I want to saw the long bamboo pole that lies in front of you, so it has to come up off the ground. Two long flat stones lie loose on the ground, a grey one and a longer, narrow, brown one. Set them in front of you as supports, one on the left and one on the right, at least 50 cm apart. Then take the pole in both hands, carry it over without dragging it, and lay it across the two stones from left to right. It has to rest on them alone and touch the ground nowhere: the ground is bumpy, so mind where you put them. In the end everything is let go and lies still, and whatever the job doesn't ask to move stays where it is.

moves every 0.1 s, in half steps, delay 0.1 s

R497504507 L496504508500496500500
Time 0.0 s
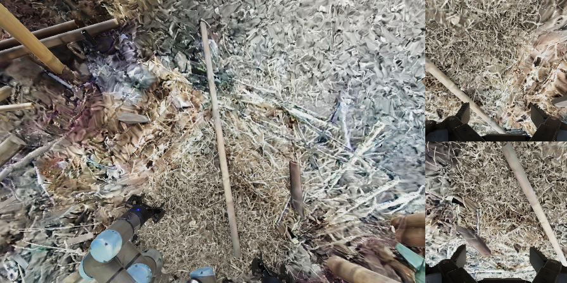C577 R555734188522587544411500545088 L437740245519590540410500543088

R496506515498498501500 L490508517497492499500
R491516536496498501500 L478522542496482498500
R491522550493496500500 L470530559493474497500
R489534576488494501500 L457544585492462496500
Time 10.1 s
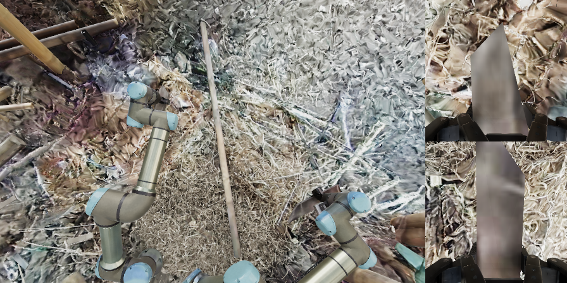C577 R625783241496600497460501591055 L427790378511596527404502529069

R464558561498502497490 L585546490504516502490
R463562569 L592548490505516504490
R465568563 L592556490505516504490
R471568554499502498490 L586552492505514504490
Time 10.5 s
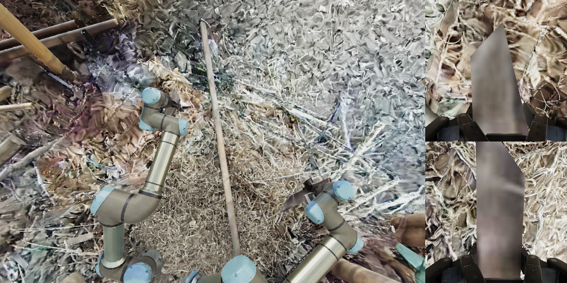C577 R619794252498600496460503592055 L443799376511595529408499539069

R482566534 L564556495504510502490
R488566521 L544566494501508502490
R496560505 L518564498
R497554502 L509558499
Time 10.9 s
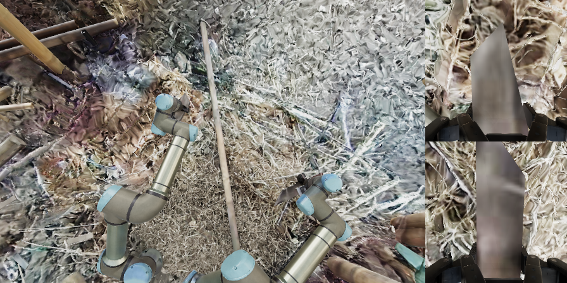C577 R617803257499600496461503592055 L452808376512595530410498543069

R497542499 L502548499
R497534499 L499540498
R499526498 L499530498
R499524498 L499526498
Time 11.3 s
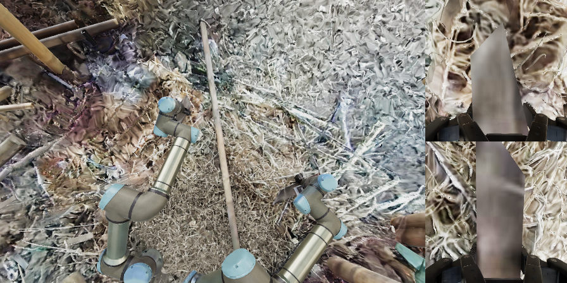C577 R617810257499600496461503592055 L453816376512595530410498544069

R499516498 L500516500
R499512498 L499512498
R499508498500500500525 L500506500500500500519
R499506498500500500525 L500502500500500500519
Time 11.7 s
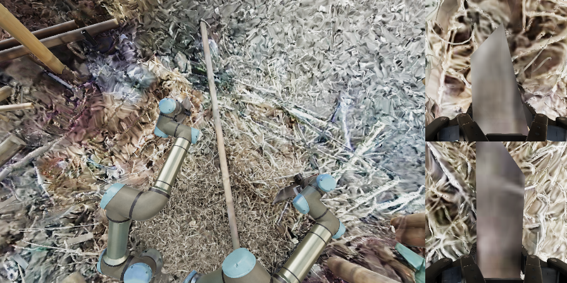C577 R617812257499600496461503592055 L453819375512595530410498544069

R499504498500500500525 L500500500500500500519
R499502498498500501517 L499502498498500501514
L498504497
R499502498 L499504498
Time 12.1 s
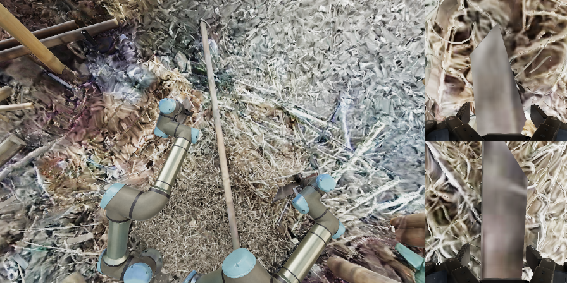C577 R617812257499600496461503592080 L453818376512595530410498544087

R498508497 L499506498
R498508497 L499506498
R498506497 L498506497
R499506498 L498506497
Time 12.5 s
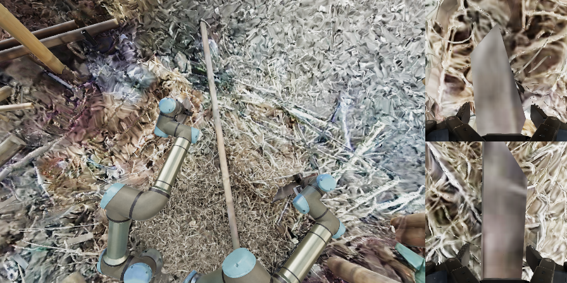C577 R617813257499600496461503592080 L453819376512595530410498544087

R499506498 L499504498
R499504498 L499504498
R499504498 L499504498
R499504498 L499504498
R499504498 L499504498
R499504498 L499504498
L499504498
L499504498
L499504498
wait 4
R500492500 L499496498
R500484500 L501492497
R497458502 L498480494
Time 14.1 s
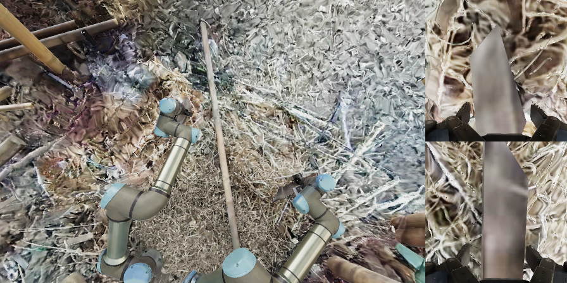C577 R616812257498600495461503592080 L452819375512595529410498544087

R496434505 L497468492
R473416506503492498500 L498454487
R451414510503484498500 L500448486502498499500
R408426510505470497500 L513436484501494497500
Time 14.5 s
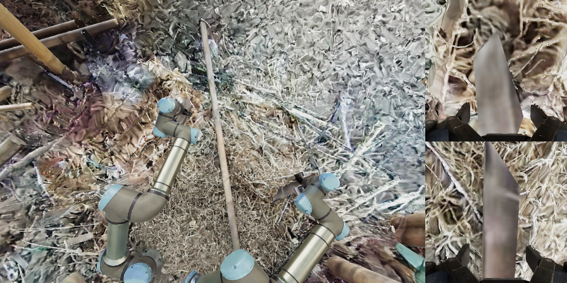C577 R612800258499600496457503590080 L452813373512595529410498544087

R385438513508464497500 L525434483501492497500
R360462511509454496500 L544436482501486494500
R357476514511450495500 L555442484502482492500
R349500514511444495500 L576460487500476490500
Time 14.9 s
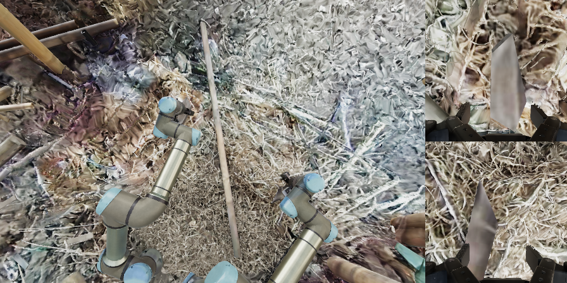C577 R590793260501600501435500576080 L458803370512594531407500536087

R351508513512442496500 L587472489499472488500
R349518514512440496500 L597488489501468487494
R349520514514440495500 L597500489500466486494
R349522514513440494500 L600512490500466486491
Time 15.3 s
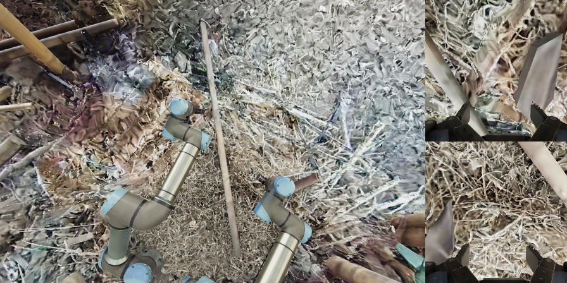C577 R563796262502600509412497548080 L475800368514593533402508518082

R348520512513438494500 L601518489500464486500
R349520514511438495495 L594516489501466487494
R349522514512438496495 L585514490501468487500
R367518511511448498495 L568514492500476490500
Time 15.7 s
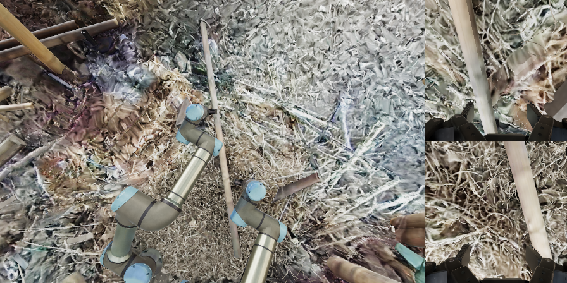C577 R536801264500599517401498511075 L491804366514592536401516497075

R382516508511454498500 L557508495500480490500
R422508507508468497500 L537504497501488494500
R447506505505478497500 L523502499499492496500
R480500502502492499500 L510500500
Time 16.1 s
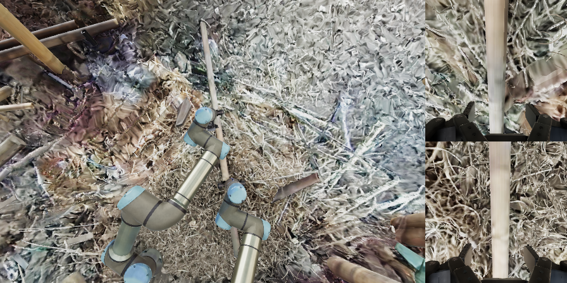C577 R520804265497598521401500489075 L499805365514592537403520488075

R488498501 L506500501
R498494501
R501494502
R501494502
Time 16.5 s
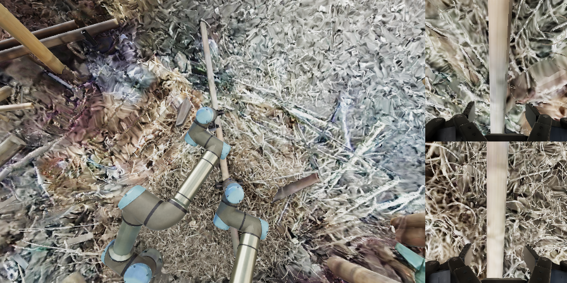C577 R518804265497598521401500487075 L500805365514592537403521487075

R501496502
R501496502
R501496502
R501496502
R500496500
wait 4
R499512498 L503512501
R501528497 L506528501
R501560494 L511558505
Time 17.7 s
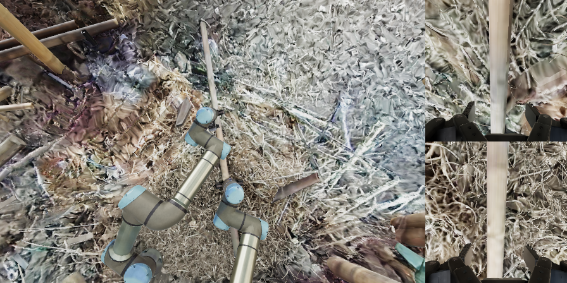C577 R518804265497598522401500487075 L500806366515592537403521487075

R501582494 L515580507
R500584500 L513580513
R499572506 L510568518
R498556508 L506550520
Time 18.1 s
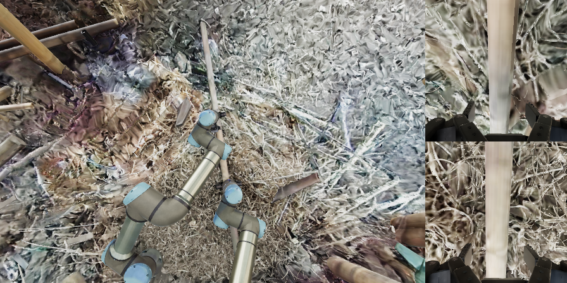C577 R518818265497598522401500487075 L503820367515592537403521487075

R496548508 L505542518
R496540508 L503534515
R497538507 L503532515
R498528504 L502522511
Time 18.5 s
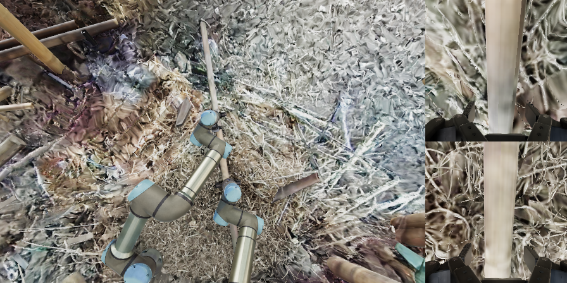C577 R518826267497598522401500487075 L504827370515592537403521487075

R499518503 L502514506
R498508501 L499506503
R498506501 L499504503
hold
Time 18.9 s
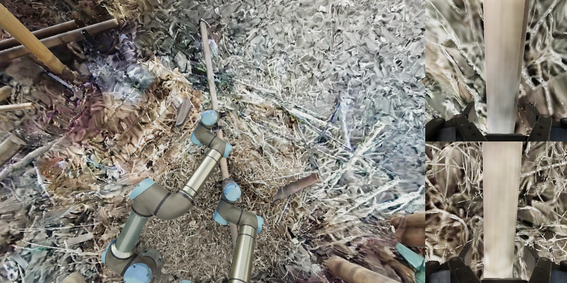C577 R518828267497598522401500487075 L504829371515592537403521487075

hold
hold
hold
hold
R500500500500498500460 L498500501500500500460
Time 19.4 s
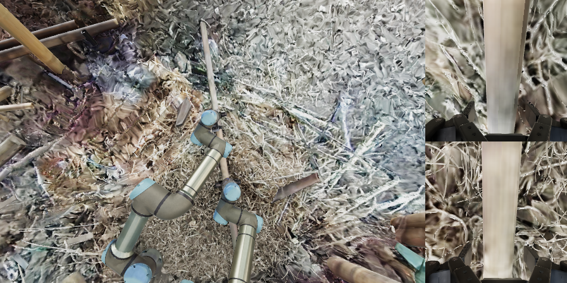C577 R518828267497598522401500487075 L504829371515592537403521487075

R500500500500498500460 L500500500500500500460
R500500500500500500460 L500500500500500500460
R500500500500500500460 L500500500500500500460
R500500500500500500460 L500500500500500500460
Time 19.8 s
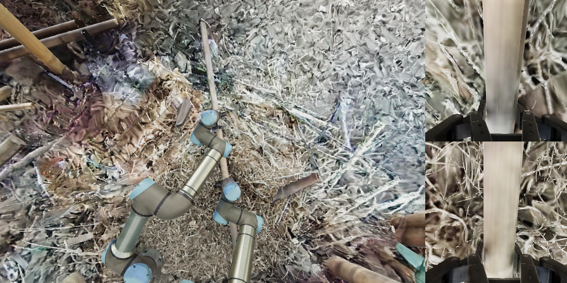C577 R518828267497598522401500486041 L504829371514592537403521487041

R500500500500500500460 L502500499500500500460
R500500500500500500460 L502500499500500500460
L502500499500500500460
hold
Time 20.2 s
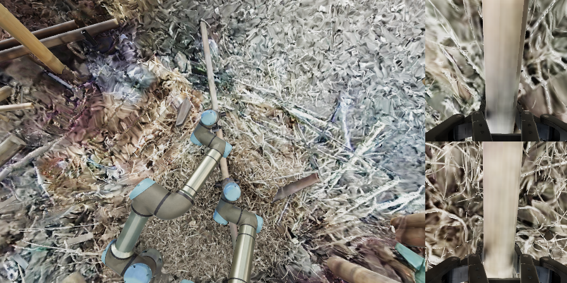C577 R518828267497598522401500486041 L504829371514592537403521487041

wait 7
R500496500 L502496499
R500494500 L502492499
R500478500 L502478499
R500462500 L500462500
R503438501 L500436500
R504424499 L500420500
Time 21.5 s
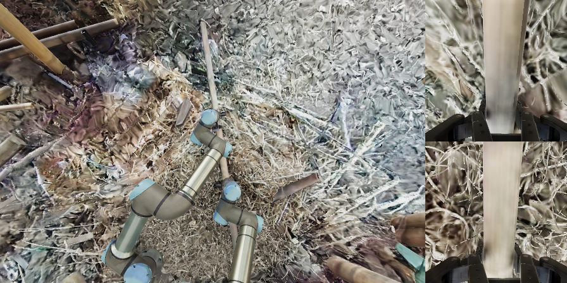C577 R518823267497598521401500486041 L504825371514592537403520487041

R515408497500496500490 L501406494500496500490
R525400495500492500490 L502400492500492500490
R543400492500488500490 L500400483500488500490
R553404488500484500490 L500404478500486500490
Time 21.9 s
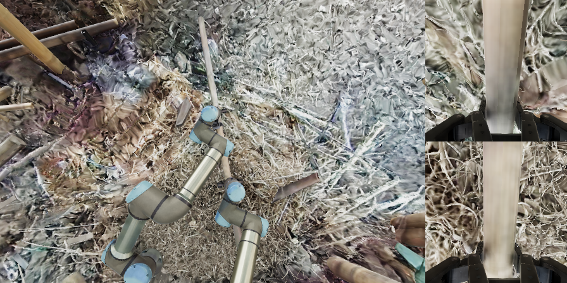C577 R522807266496598521402500482041 L504809369512592537404520483041

R567418485500480500490 L501416470500482500490
R577426486500478500490 L502426467499478498490
R583444487500476500490 L501440463502476499490
R587454489500476500490 L502452460502476499490
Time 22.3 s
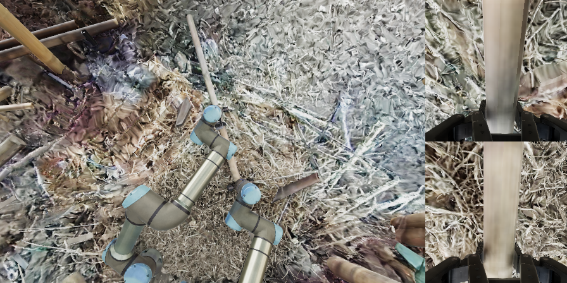C577 R535793263494598519405500470041 L504796364508592537407520470042

R586470492500476500490 L501466458500476500490
R586478494500476500490 L502472457500476500490
R585488497500474500490 L501484456500474500490
R584494498500474500490 L503488454500474500490
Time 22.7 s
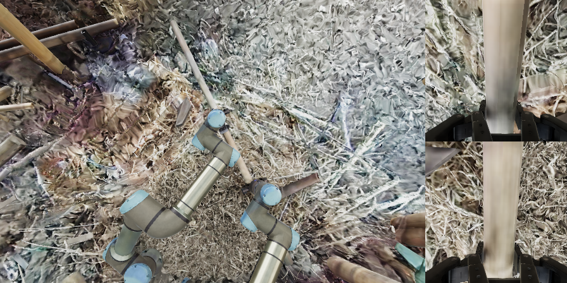C577 R551789262491598518411500455041 L504792356502592539412520456041

R582498502503474501490 L504494456500474500490
R578500504501476502490 L504494456500476500490
R578500507501474502490 L503494454502476499490
R577500510500474500490 L503492454502476499490
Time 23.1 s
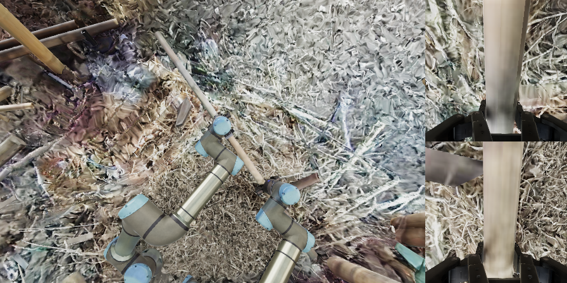C577 R564789262488598517418500443041 L505792349496592538419520444042

R574500512500474500490 L503494454500476500490
R570502517500476500490 L503494459500476500490
R563504525500476500490 L499498464500476500490
R558506531500478500490 L498500470500476500490
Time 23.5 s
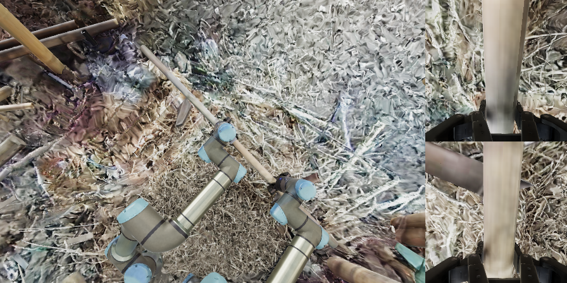C577 R579789265486598514429500430041 L505792341490592537430520431041

R548508538500478500490 L495504479500478500490
R544510543501480502490 L494506485500480500490
R534512539501482502490 L493504490502482499490
R527510535501484502490 L494504492500486500490
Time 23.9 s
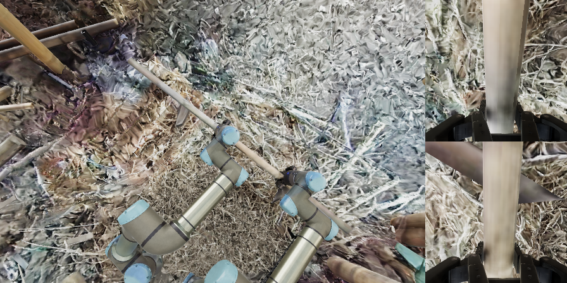C577 R587791273484598513439500421041 L504794338485592536440520423041

R518508522500490500490 L495502493500490500490
R511504516500492500490 L498498497500494500490
R505502507
hold
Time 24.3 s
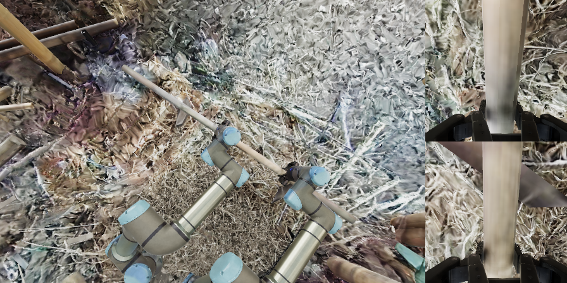C577 R590792276483598512443500418041 L504794337483592535444520420041

hold
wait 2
R497508499 L498504501
R498514501 L498512501
R498532501 L498532501
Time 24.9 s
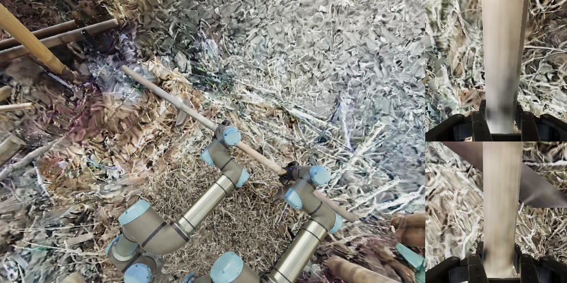C577 R590793276483598512443500418041 L504795337483592535444520420041

R498546501 L500548500
R500552500 L500554500
R500546500 L500546500
R500534500 L500534500
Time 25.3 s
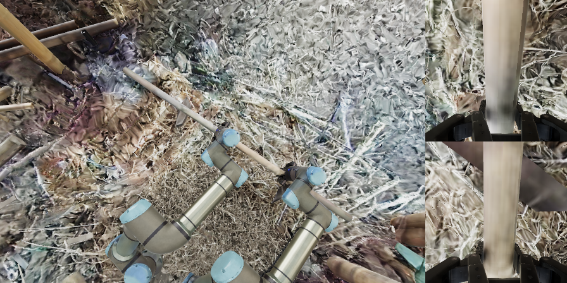C577 R590801276483598512443500418041 L504802337483592535444520420041

R500526500 L499526498
R500514500 L500516500
R500510500 L500512500
R500506500 L500506500
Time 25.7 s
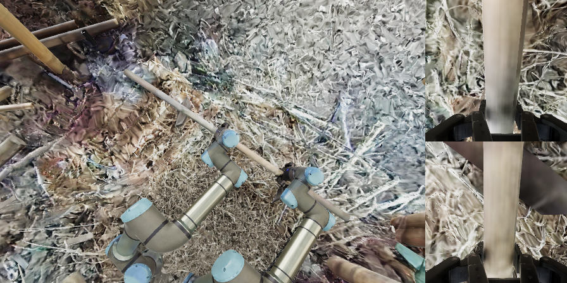C577 R590804276483598512443500418041 L504806337483592535444520420041

L500504500
hold
hold
R500500500500500500533 L499502498500500500532
R500500500500500500533 L499502498500500500532
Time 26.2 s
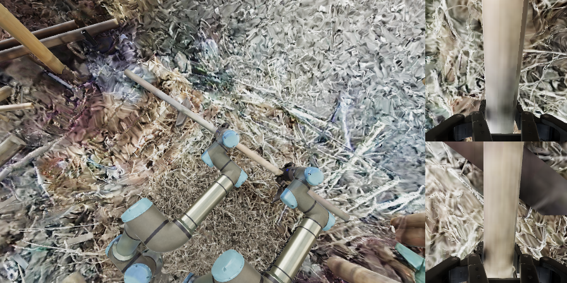C577 R590804276483598512443500418041 L504806337483592535444520420041

R500500500500500500533 L499500498500500500532
R500500500500500500523 L500498500500500500524
R500500500500500500510 L500498500500500500513
hold
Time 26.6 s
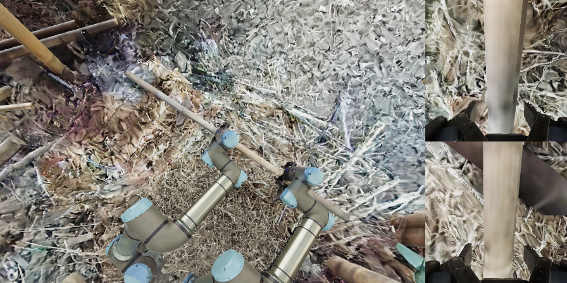C577 R590804276483598512443500418074 L504806337483592535444520420072

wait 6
R502490499 L501490497
R503478498 L503480493
R506450491 L505454479
R509424484 L507434468
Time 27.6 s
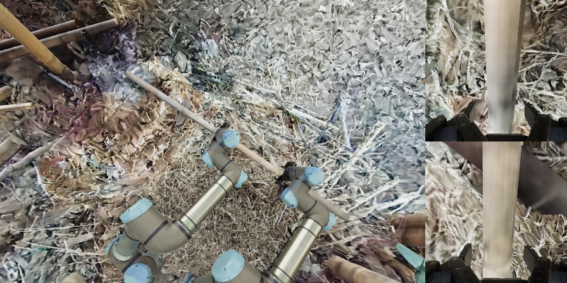C577 R590803276483598511443499418074 L504804336483592535444520420073

R501404466 L498414451
R492396450 L489410437
R482398435 L477408428
R478404433 L475412425
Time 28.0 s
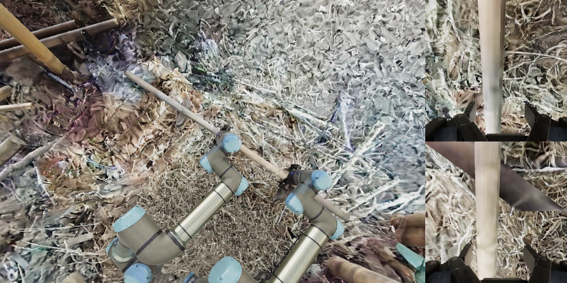C577 R589787269483598512443500418074 L504789327483592535444520420073

R482430449 L479436444
R489450466 L486458461
R497480485 L494486485
R499488491 L497494492
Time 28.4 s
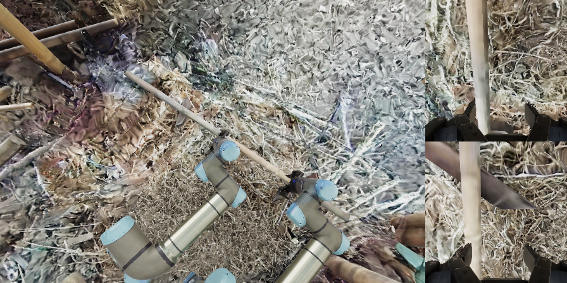C577 R586775261483598512443500418074 L500777317484592535444521420073

R502496499
R502496499
R502496499
R502496499
R502496499
R502496499
R502496499
R502496499
R502496499
R502496499
R502496499
hold
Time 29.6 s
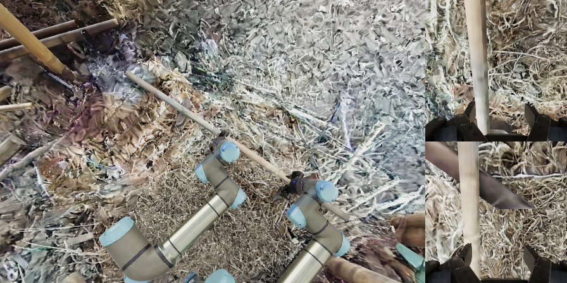C577 R586775261483598512443500418074 L500777317483592535444520420073

hold
hold
hold
hold
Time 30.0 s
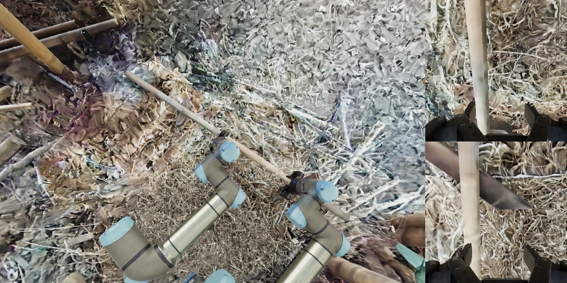C577 R586775261483598512443500418074 L500777317483592535444520420073

hold
hold
hold
hold
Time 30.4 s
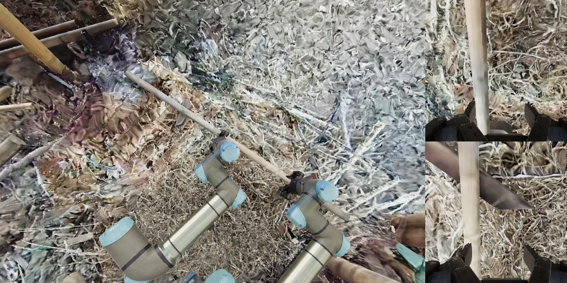C577 R586775261483598512443500418074 L500778317483592535444520420073

hold
hold
hold
hold
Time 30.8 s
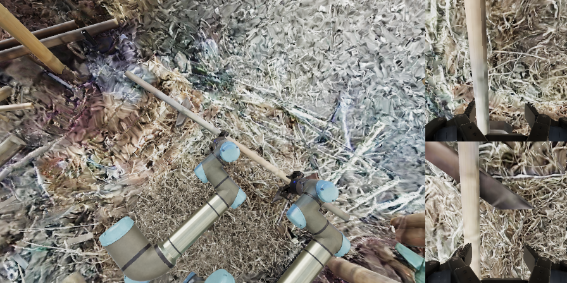C577 R586775261483598512443500418074 L500778317483592535444520420073

done
